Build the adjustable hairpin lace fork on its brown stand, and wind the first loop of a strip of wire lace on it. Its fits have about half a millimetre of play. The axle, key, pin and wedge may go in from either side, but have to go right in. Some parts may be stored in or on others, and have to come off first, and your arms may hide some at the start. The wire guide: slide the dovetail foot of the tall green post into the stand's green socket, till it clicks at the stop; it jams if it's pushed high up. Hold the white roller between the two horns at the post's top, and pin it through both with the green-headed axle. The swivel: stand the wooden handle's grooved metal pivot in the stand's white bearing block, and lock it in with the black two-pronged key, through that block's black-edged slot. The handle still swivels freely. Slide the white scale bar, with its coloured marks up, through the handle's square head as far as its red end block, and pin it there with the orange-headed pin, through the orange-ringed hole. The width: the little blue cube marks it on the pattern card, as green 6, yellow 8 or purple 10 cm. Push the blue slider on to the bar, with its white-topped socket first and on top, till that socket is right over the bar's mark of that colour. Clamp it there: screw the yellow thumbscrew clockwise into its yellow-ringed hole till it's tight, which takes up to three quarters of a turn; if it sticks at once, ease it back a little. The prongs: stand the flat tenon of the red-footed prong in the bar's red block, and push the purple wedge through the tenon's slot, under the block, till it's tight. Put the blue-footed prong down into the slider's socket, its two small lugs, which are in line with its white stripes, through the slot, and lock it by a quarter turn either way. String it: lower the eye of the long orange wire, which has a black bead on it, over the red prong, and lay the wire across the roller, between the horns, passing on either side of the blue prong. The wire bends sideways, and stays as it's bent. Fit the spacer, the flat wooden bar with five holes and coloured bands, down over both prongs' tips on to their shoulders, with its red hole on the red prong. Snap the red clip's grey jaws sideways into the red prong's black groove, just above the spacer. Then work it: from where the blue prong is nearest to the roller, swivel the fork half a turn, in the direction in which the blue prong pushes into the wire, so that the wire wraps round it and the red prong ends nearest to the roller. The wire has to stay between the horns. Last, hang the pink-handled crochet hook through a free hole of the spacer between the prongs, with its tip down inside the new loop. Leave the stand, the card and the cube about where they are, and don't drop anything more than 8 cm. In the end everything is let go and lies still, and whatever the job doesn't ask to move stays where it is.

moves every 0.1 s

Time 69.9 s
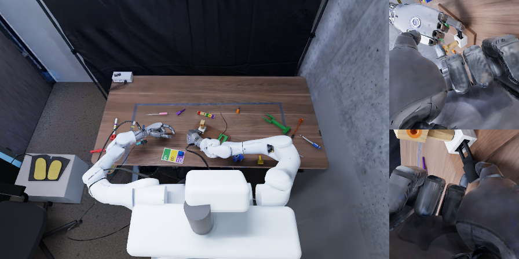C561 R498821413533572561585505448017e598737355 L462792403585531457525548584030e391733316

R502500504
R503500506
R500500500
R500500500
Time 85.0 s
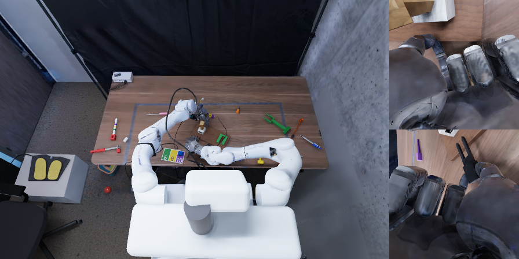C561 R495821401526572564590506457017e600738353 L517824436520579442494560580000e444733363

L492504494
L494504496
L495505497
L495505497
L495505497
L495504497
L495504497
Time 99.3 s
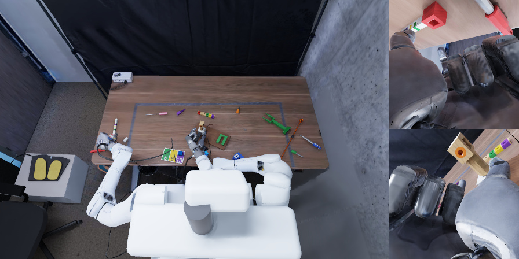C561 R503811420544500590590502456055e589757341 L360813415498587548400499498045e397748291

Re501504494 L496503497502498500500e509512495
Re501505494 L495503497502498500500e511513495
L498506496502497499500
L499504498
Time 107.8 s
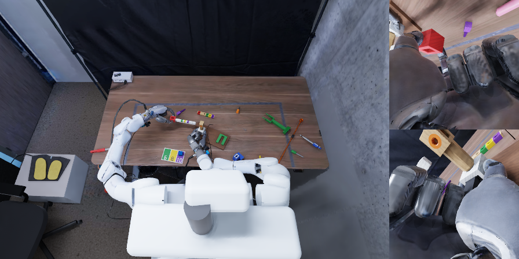C561 R505820425545500589589502455038e586760338 L459802437549587492514501599025e402744327

R500503499 L509496504501503500490
R500503499 L507495505501502500490
R500503499 L507496503501502500490
R500503499 L507497503501503500490
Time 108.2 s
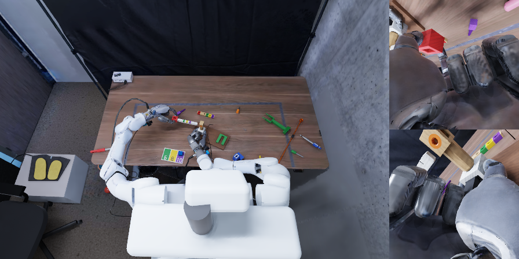C561 R505820425545500589589502455038e586760338 L463802437548587490519501598025e404744329

R500503499 L507497503
R500503499 L504495504
R500503499 L501495503
R500503499 L500496503
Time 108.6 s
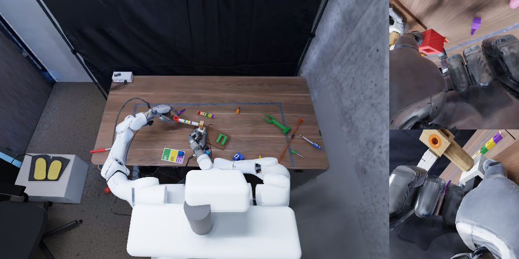C561 R505820425545500589589502455038e586760338 L465802437548587490520501598025e405744330

R500503499 L499496503
R500503499 L499496503
R500503499 L499496503
R500503499 L499497502
R500503499 L499498501
R500503499 L499498501
R500503499 L499498501
R500503499
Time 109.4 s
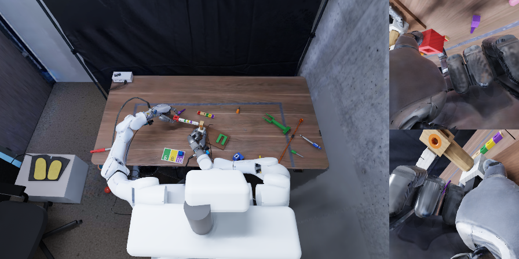C561 R505820425545500589589502455038e586760338 L465801437548587490520500598025e405744331

R500503499
R500503499
R500503499
R500503499 L503500502500501500490
R500503499 L505499503500502499490
R500503499 L506500503
R500503499 L505501502
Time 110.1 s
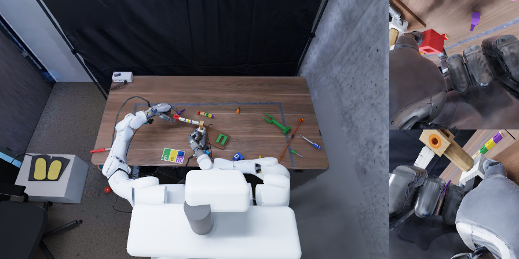C561 R505820425545500589589502455038e586760338 L465801438548587490521500598025e406744333

R500503499 L503501500
R500503499 L503501499
R500503499 L502502499
R500503499 L502502499
R500503499 L502501499
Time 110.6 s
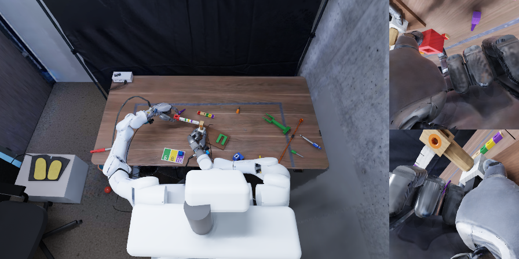C561 R505820425545500589589502455038e586760338 L466801439549587490522500598025e407744333

R500503499
R500503499
R500503499
R500503499
R500503499 L501501499
R500503499 L502501498
R500503499 L503501498
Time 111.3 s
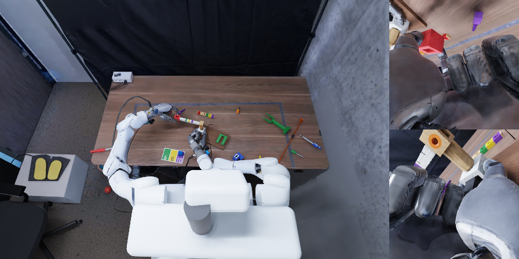C561 R505820425545500589589502455038e586760338 L466801438549587489522500598025e407744333

R500503499 L504500499
R500503499 L504500499
R500503499 L504499499
R500503499 L503500499
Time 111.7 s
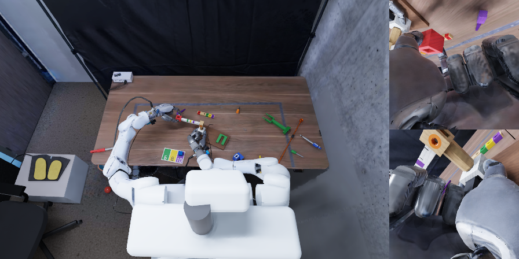C561 R505820425545500589589502455038e586760338 L469801437549587489522500597025e407745332

R500503499 L502499499
R500503499
R500503499
R500503499 L497500501
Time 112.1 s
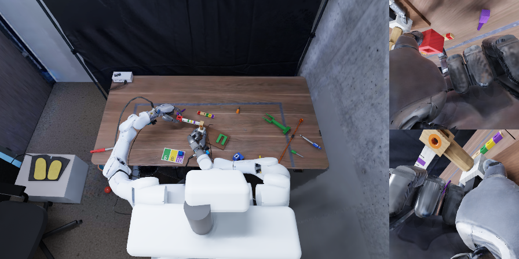C561 R505820425545500589589502455038e586760338 L470801437549587489522500597025e407745332

R500503499 L497499501
R500503499 L498500501
R500503499
R500503499
R500503499
R500503499 L503500501500502500490
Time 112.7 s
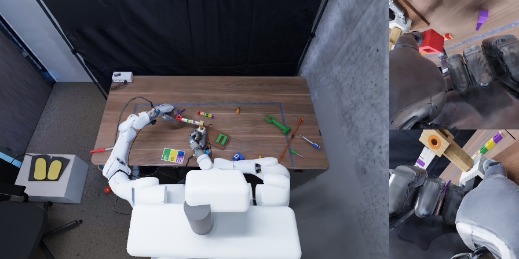C561 R505820425545500589589502455038e586760338 L469801437549587489522500598025e407745332

R500503499 L506500501500503500490
R500503499 L509500500
R500503499 L510500498
R500503499 L509500498
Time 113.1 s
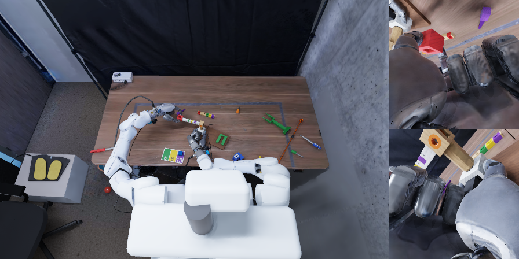C561 R505820425545500589589502455038e586760338 L471801438548587489524500597025e408745333

R500503499 L509501497
R500503499 L510501496
R500503499 L510500496499502499490
R500503499 L508500496
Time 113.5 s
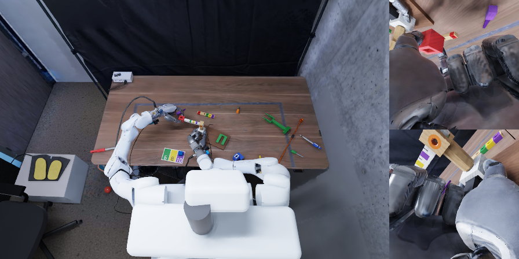C561 R505820425545500589589502455038e586760338 L474801437548587488525500597025e408745332

R500503499 L509500497
R500503499 L510499496
R500503499 L511500495
R500503499 L510500496500500500490
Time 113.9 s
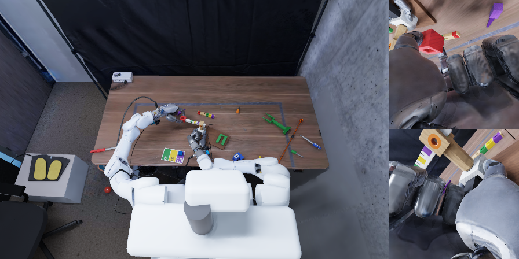C561 R505820425545500589589502455038e586760338 L476801436548587487525500597025e408746332

R500503499 L509500496
R500503499 L508500496
R500503499 L508500497501500501490
R500503499 L508500497
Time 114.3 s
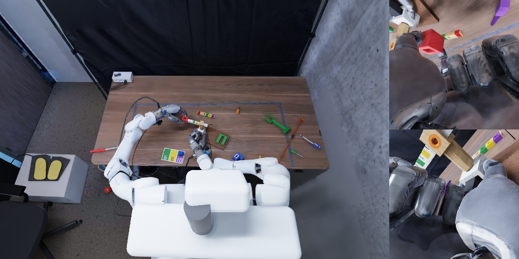C561 R505820425545500589589502455038e586760338 L479801435548587488525500597025e408747330

R500503499 L507500496
R500503499 L507500496
R500503499 L506500497
R500503499 L507500497
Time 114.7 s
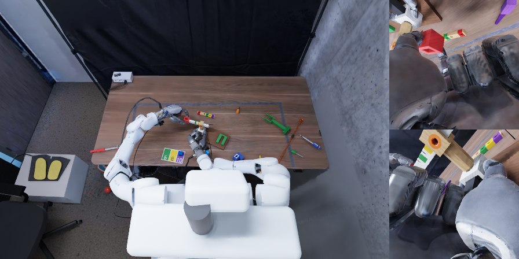C561 R505820425545500589589502455038e586760338 L482801434548587488525500597025e407747329

R500503499 L507500497
R500503499 L507500496
R500503499 L508500496
R500503499 L509500496
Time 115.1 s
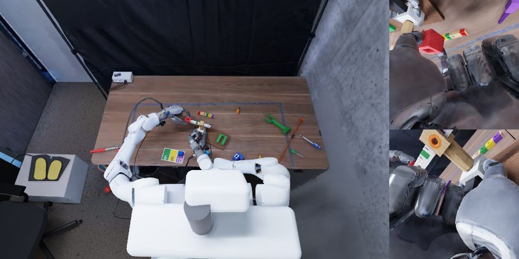C561 R505820425545500589589502455038e586760338 L484801433548587488524500597025e407748329

R500503499 L508500496
R500503499 L509500496499501499490
R500503499 L510500496
R500503499 L511500496
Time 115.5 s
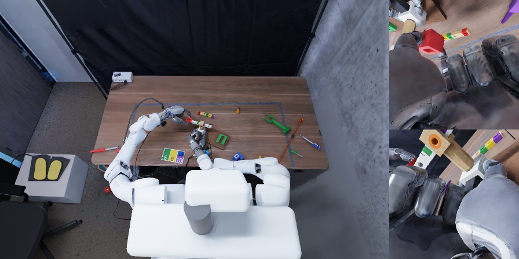C561 R505820425545500589589502455038e586760338 L486801433548587488524500597025e408748328

R500503499 L512500495
R500503499 L511500495
R500503499 L511500496
R500503499 L511500495
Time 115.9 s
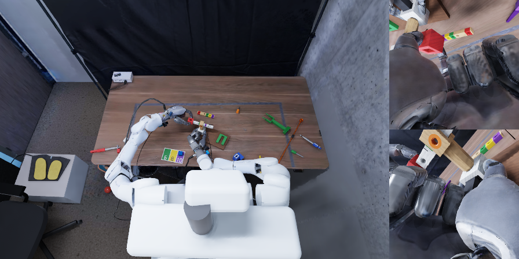C561 R505820425545500589589502455038e586760338 L488801432548587488524500597025e408749328

R500503499 L512499495
R500503499 L511499495
R500503499 L511499495
R500503499 L512499495
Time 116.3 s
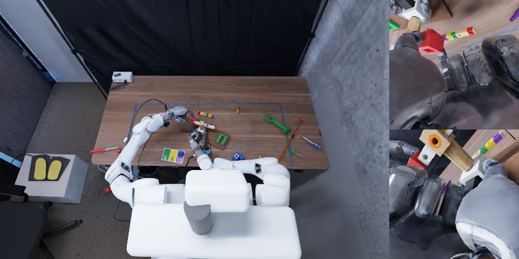C561 R505820425545500589589502455038e586760338 L490801431547587488524501597025e408750327

R500503499 L513499495
R500503499 L514499493500502498490
R500503498 L500500500500500500490
R499503498 L500500500
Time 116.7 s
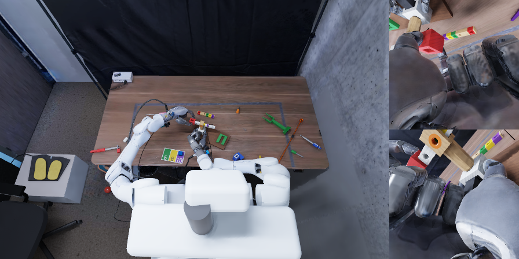C561 R505820425545500589589502455038e586760338 L491801431548587488524500597025e408750327

R499503498
R499503498
R499503498 L503500499500501499490
R499503498 L506501498500501498490
R499503498 L508501498
R499503498 L510500497
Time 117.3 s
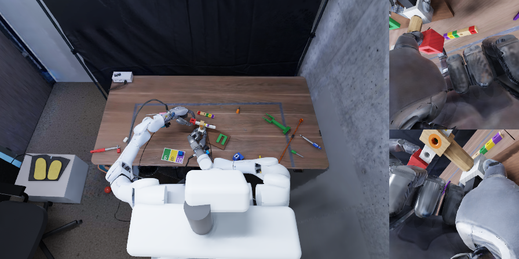C561 R505820425545500589589502455038e586760338 L491801431548587488524500597025e409750327

R499503498 L509500497
R499503498 L510500496
R499503498 L510500496
R499503498 L509500497
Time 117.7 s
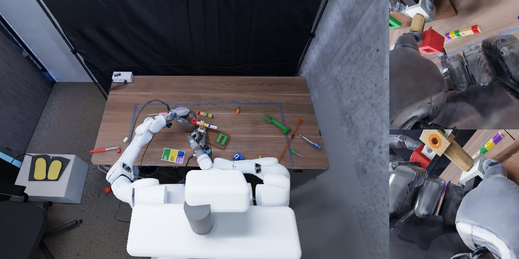C561 R505820425545500589589502455038e586760338 L494801430548587488524500597025e409751327

R499503498 L509500497
R499503498 L510500497
R499503498 L509500497
R499503498 L509500496
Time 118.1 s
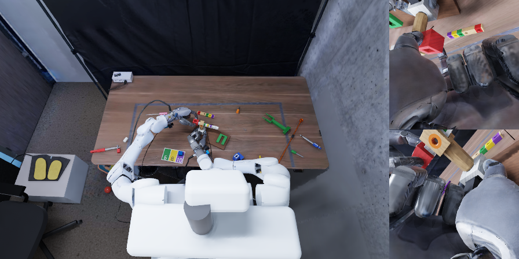C561 R505820425545500589589502455038e586760338 L496801430548587488524500597025e410751327

R499503498 L510500496
R499503498 L509500497
R499503498 L509500497
R499503498 L509500497
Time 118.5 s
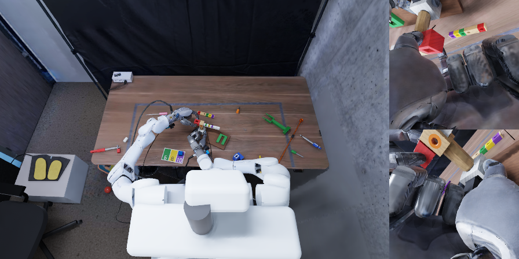C561 R505820425545500589589502455038e586760338 L498801429548587488524500597025e410752326

R499503498 L509500496
R499503498 L507500497
R499503498 L506500498
R499503498 L505500497
R499503498 L505500497
R499503498 L506500498
R499503498 L505500498
R499503498 L505499497
R499503498 L506500497
R498503495499497500490 L504500494500499499490
